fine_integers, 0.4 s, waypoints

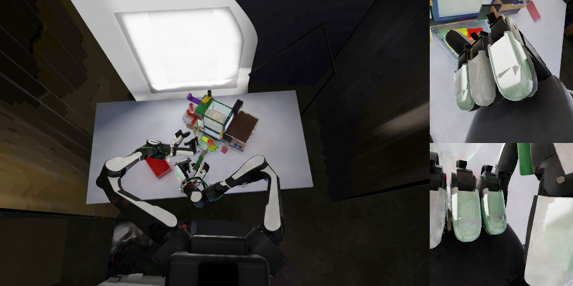R 296 111 83, 27 -31 -91, -46 -87 16, 18, tips 45 99 72, 49 54 77, 24 79 11, 36 79 -5, 51 78 -21. L 458 135 95, 83 -29 -48, -46 -85 -27, 29, tips 20 -104 68, 22 -46 71, 16 -78 7, 32 -76 -5, 50 -74 -17. Camera 6 18 1191, 35 0 -94, 1 -100 1
29615,11056,8339,27754,-6394,4961,1822,4507,9861,7212,4911,5382,7683,2435,7895,1080,3608,7902,-546,5078,7769,-2072,45779,13489,9530,25512,-8658,15926,2943,1967,-10398,6831,2174,-4613,7073,1590,-7754,700,3241,-7647,-520,4960,-7433,-1732

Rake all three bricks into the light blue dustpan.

29221,11852,8694,27970,-5984,5170,0,4508,9906,7220,4911,5375,7685,2434,7895,1080,3612,7903,-543,5078,7769,-2073,45576,13600,9635,25413,-8565,15797,3603,1974,-10337,6819,2175,-4662,7059,1593,-7755,705,3243,-7647,-515,4956,-7432,-1739
